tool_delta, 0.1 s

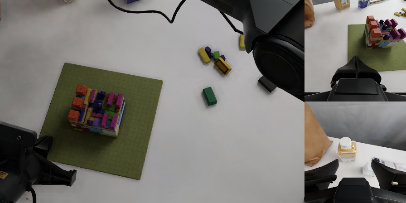R -114 545 518, -34 68 64, 88 0 47, 96. L -201 674 217, 21 68 70, 96 0 -29, 0. Camera 688, -2 92 40, 100 2 0

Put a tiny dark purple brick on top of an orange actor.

R504484508504505498501 L495500500500496500500
